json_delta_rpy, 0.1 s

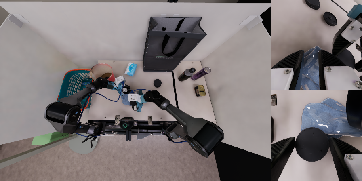R 199 -10 54, -3 46 -89, 99 -7 -7, 73. L 302 32 60, 0 -78 -63, -86 -32 40, 29. Camera 110 -25 690, 28 0 -96, 1 -100 0

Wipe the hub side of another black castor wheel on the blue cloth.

{"right": {"position": {"x": 5.2, "y": -1.2, "z": -1.0}, "rotation": {"roll": -0.1, "pitch": 0.2, "yaw": 0.0}, "grip": 0.58}, "left": {"position": {"x": 0.3, "y": 0.1, "z": 0.0}}}
